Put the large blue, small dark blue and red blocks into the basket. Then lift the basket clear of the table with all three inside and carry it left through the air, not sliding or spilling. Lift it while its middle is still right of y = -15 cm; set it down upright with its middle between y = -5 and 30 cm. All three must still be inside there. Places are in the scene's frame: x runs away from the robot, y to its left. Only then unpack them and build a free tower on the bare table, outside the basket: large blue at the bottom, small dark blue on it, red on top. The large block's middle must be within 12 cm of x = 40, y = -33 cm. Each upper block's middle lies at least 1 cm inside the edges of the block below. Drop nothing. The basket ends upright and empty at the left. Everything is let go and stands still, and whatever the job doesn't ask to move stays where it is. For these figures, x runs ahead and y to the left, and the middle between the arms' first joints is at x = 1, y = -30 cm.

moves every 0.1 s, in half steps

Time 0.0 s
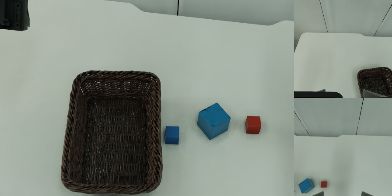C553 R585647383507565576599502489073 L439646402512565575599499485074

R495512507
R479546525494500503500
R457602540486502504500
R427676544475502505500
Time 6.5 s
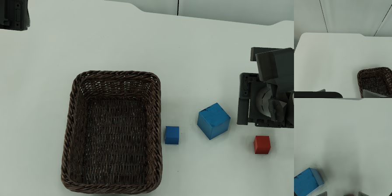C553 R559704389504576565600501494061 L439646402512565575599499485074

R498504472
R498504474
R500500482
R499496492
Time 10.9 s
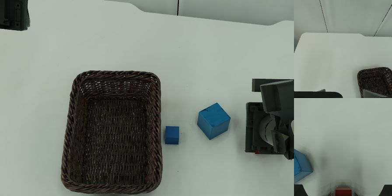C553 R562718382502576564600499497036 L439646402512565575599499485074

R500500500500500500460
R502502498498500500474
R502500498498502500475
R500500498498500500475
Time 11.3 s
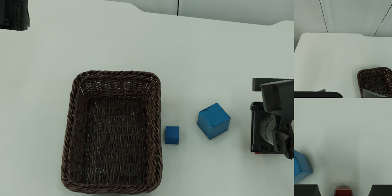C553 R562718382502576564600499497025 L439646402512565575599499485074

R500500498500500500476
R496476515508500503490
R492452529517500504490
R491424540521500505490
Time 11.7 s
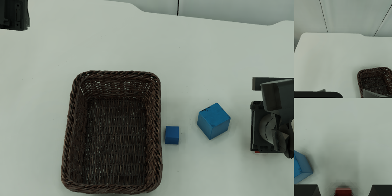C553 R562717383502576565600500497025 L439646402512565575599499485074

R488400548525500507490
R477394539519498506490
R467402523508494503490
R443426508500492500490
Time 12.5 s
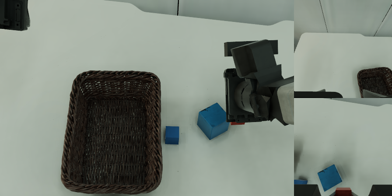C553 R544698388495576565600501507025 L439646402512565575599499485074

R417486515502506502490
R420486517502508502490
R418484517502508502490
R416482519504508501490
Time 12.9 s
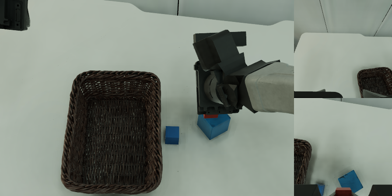C553 R530696391494576565600501507025 L439646402512565575599499485074

R414482520505508503490
R416484517504508501490
R415484516504508501490
R415484514504508501490
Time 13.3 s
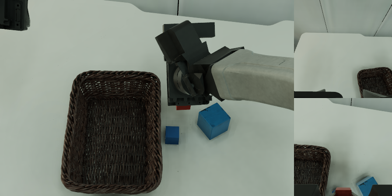C553 R516693394494576565600501507025 L439646402512565575599499485074

R413484514502508502490
R413484514502508502490
R411486516504508501490
R411488514504508501490
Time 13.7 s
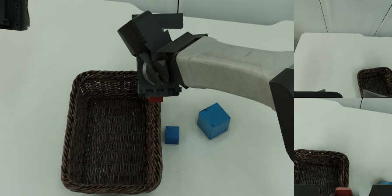C553 R502691397495576564600501506025 L439646402512565575599499485074

R411490514502508502490
R417500511502510500490
R419510513502510500490
R435536511502510498490
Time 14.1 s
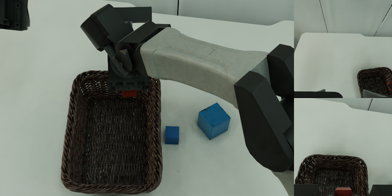C553 R489691400497577564600501504025 L439646402512565575599499485074

R449558511500510498490
R471576506500510498490
R482576502500508498490
R488560500
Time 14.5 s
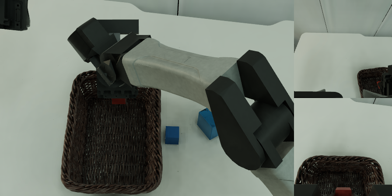C553 R484701403499577563600501501025 L439646402512565575599499485074

R491550495
R495548491
R500552488
R506558481499502494490
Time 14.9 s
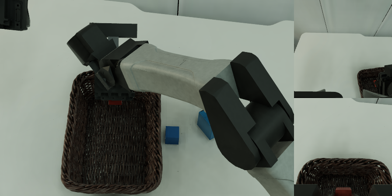C553 R482704405497576565600503501025 L439646402512565575599499485074

R507558479497502492490
R509554477497502492490
R507550479497502492490
R506544481497502492490
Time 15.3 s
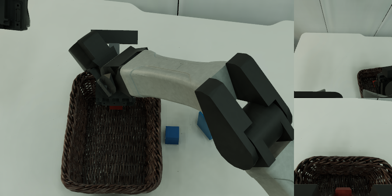C553 R483708405497576565600503500025 L439646402512565575599499485074

R502540484497502492490
R500536486497502494490
R495530491
R493520491
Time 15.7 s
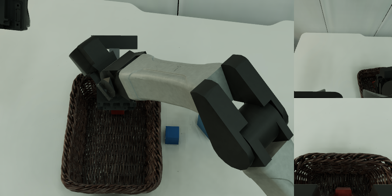C553 R484713404499577564600501500025 L439646402512565575599499485074

R493512493
R491506493
R491504495
R491504493
R491506493
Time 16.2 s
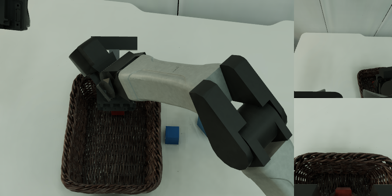C553 R484713404499577564600501500025 L439646402512565575599499485074

R493506493
R493506495
R497502496
hold
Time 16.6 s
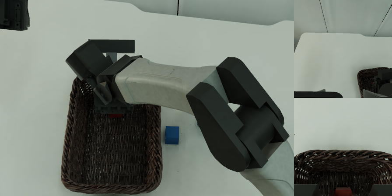C553 R482714403500577564600500500025 L439646402512565575599499485074

hold
hold
R500500500500500500536
R500500500500500500536
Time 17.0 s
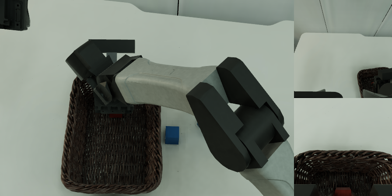C553 R483714403500577564600500499038 L439646402512565575599499485074

R497486505502500502532
R491474509505500503511
R484446516507500509500
R478422519510500511500
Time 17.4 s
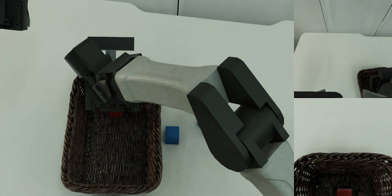C553 R482711404500576565600501499061 L439646402512565575599499485074

R495412505507500507500
R509404493503500504500
R533412475498500498500
R547414471498500498500
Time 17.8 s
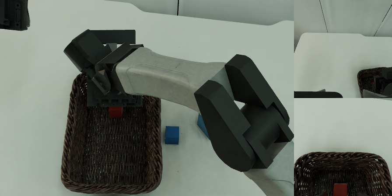C553 R485705401502578563600498499061 L439646402512565575599499485074

R562426465498488498500
R576446462493474495500
R570462468494460497500
R568470481494452499500
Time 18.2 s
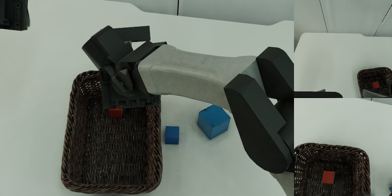C553 R493700396497579561599496510061 L439646402512565575599499485074

R559470488496446501500
R551470489498442502500
R541470488501440504500
R537470489501440504500
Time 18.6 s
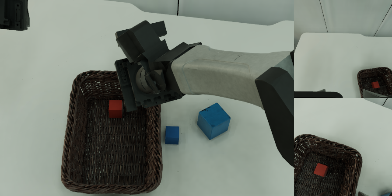C553 R501698396482579558594498533061 L439646402512565575599499485074

R529468492503438504500
R525468493503438506500
R525468491505438505500
R525468489507438505500
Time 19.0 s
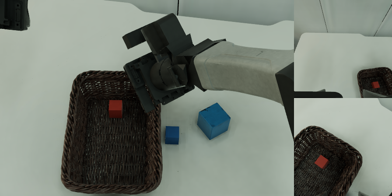C553 R505697396466579551583499556061 L439646402512565575599499485074

R527470488507438505500
R526472486507438505500
R530476482507438505500
R533478477505438505500
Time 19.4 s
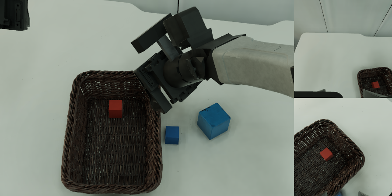C553 R510696395452579538562500578061 L439646402512565575599499485074

R537484473505438503500
R537486473505438505500
R536490471507438505500
R536494471507438507500
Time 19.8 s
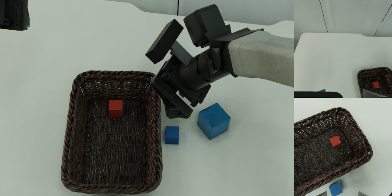C553 R516698392444580522539502592061 L439646402512565575599499485074

R534502471507440507500
R531506474509446509500
R521508479509454509500
R518516481505464507500
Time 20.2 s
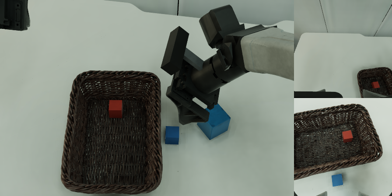C553 R519698390439578512520500598061 L439646402512565575599499485074

R514522482503470506500
R512528484501476504500
R514530484498480502500
R514528486498484502500
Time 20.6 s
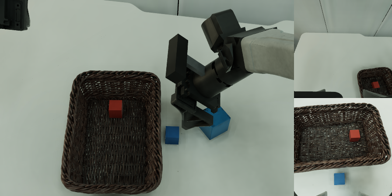C553 R520701389437578506509499600061 L439646402512565575599499485074

R515526488501486504500
R515522490501486504500
R513520488499490504500
R513518488496494503500
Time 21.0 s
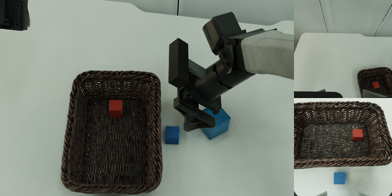C553 R520703389437577504504498600061 L439646402512565575599499485074

R512514486496496503500
R513512488
R513512488
R513512488
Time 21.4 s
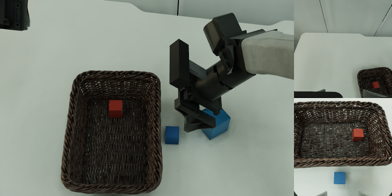C553 R521703389436577504503498600061 L439646402512565575599499485074

R511510488
R505506491
R501502496
hold
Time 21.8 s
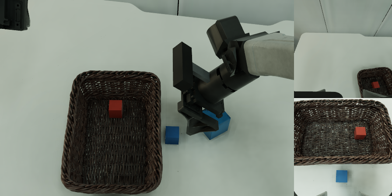C553 R521704388436577502503499600061 L439646402512565575599499485074

hold
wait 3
R495510495
R489518493
R475534493
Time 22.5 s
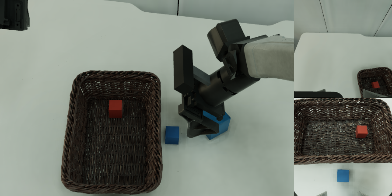C553 R521707388435576503503498600061 L439646402512565575599499485074

R467542496500504500500
R464542491
R466536486495502497500
R471528494
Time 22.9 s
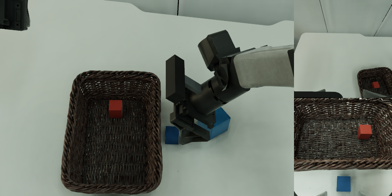C553 R517712386435576502503499600061 L439646402512565575599499485074

R474524500
R478520499
R480516499
R480514501
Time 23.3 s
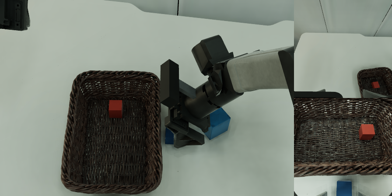C553 R515715386435576502503500600061 L439646402512565575599499485074

R482514500
R482512502
R484508504
R483504508
